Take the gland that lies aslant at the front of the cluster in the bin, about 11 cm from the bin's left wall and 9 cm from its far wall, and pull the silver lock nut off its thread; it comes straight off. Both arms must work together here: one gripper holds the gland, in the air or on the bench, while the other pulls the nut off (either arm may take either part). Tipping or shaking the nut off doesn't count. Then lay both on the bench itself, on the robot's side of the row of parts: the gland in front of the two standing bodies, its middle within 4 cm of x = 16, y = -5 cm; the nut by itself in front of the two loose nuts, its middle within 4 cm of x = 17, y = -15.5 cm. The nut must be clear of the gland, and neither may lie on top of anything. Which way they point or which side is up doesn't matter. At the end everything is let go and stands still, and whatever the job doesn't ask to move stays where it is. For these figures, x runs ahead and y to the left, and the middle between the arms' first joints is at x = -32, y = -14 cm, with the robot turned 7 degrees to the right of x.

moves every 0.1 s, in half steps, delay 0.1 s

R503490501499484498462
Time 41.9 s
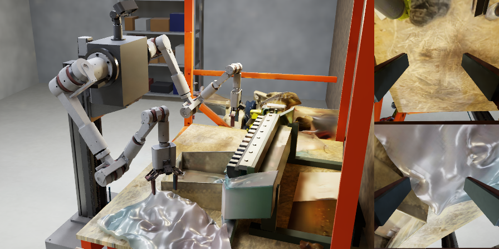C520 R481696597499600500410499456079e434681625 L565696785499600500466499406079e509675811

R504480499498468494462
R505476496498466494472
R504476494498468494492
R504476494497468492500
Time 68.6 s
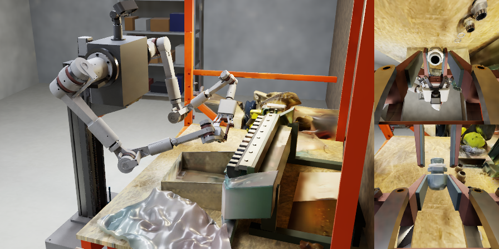C520 R541691723525556579595500470031e441679643 L542687726476564427595500469040e491683801

L501498502500500500487
L500498500500500500487
L500500500500500500489
L501500502500500500494
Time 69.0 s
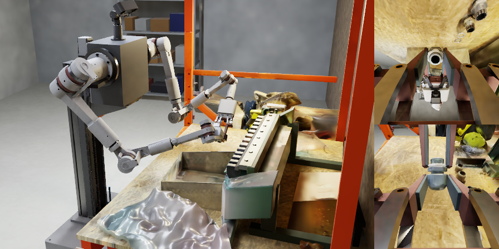C520 R541691723525556579595500470031e441679643 L542686726476564427595500469027e491683801

L501500502500500500494
L500500500500500500494
L500500500500500500504
L503492509
L506484517
L507482521
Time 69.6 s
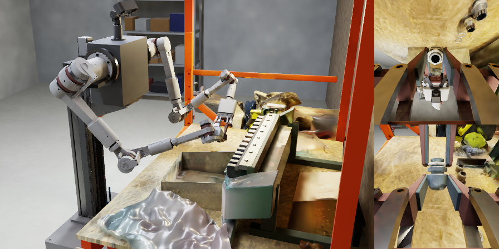C520 R541691723525555579595500470031e441679643 L542686727476564427595500469027e492683802

L507482521
L509482520
L509482520
L507482521
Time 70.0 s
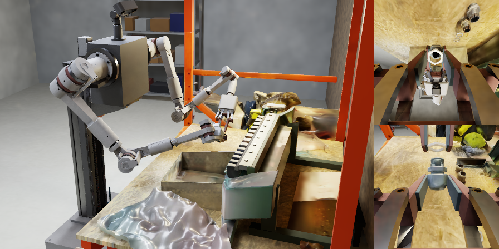C520 R541691723525555579595500470031e441679643 L544682732476564427595500469027e495682803

L508484516
L505494507
hold
hold
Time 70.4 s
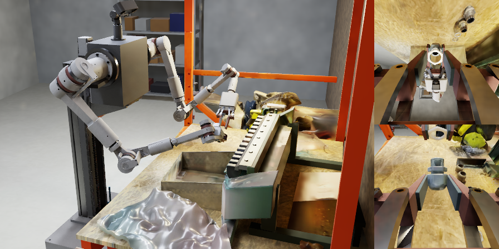C520 R541691723525555579595500470031e442678643 L545679734476564427595500469027e497681804

hold
R501512497487500505500
R503526497474500509500
R506524498471498508500
R504524499471498508500
R504524499471500508500e549466489
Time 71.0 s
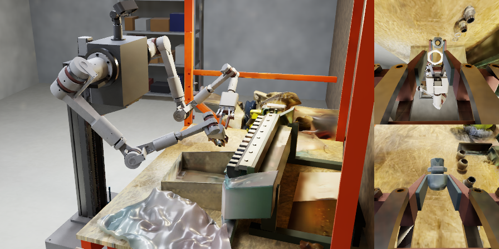C520 R542697721522571567595500469031e448674642 L545679734476564427595500469027e497681804

R506522498471500508500e550462491
R502512495482498504500
R502510499485498505500
R503520497479500507500
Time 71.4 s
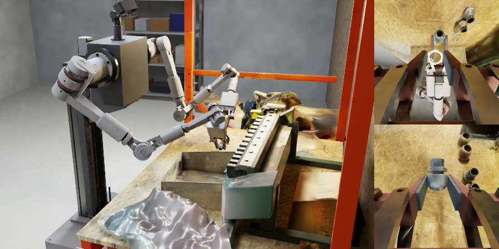C520 R543701720517583554595500469031e457668642 L545679734476564427595500469027e497681804

R504512501482500504500
R502512499482498504500e530472500
R502514499483498506500e532468501
R503514497483500506500
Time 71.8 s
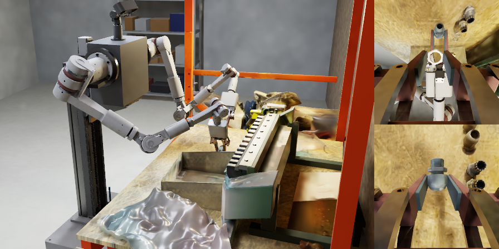C520 R543705720513590541595500469031e463663644 L545679734476564427595500469027e497681804

R502510499489500504500
R503506501490500501500
R501510497486500503500
R500510500489498504500
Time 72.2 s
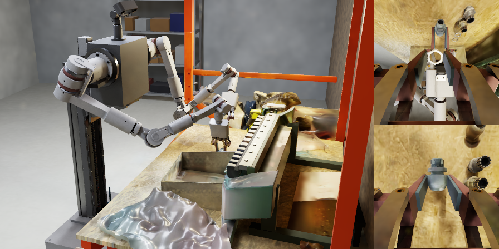C520 R543708719510594532595500469031e466658646 L545679734476564427595500469027e497681804

R501508502491500503500
R500508500491500503500
R500504500492498503500
R501504502
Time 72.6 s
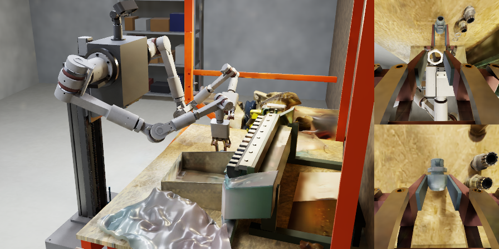C520 R543710719508597525595501469031e469655650 L545679734476564427595500469027e497681804

R501506502
R500506500
R500504500
R500504500
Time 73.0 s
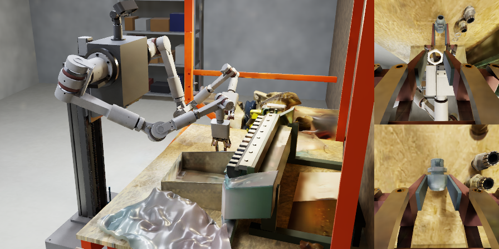C520 R543710719507597524595501469031e469654650 L545679734476564427595500469027e497681804

R500506500
R498506501
R500504500
R500504500
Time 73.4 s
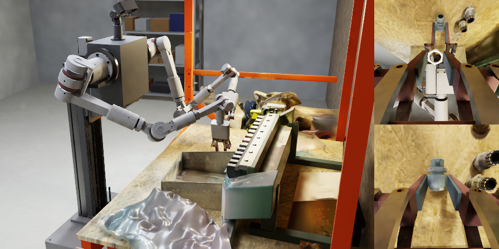C520 R543711719507597524595501469031e469654650 L545679734476564427595500469027e497681804

R499506498
R500506500
R500504500
R498504501
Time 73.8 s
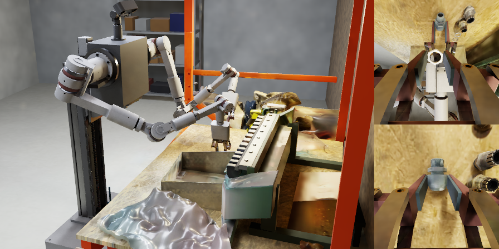C520 R544712719507597524595501470031e469655650 L545679734476564427595500469027e497681804

R500504500
hold
hold
hold
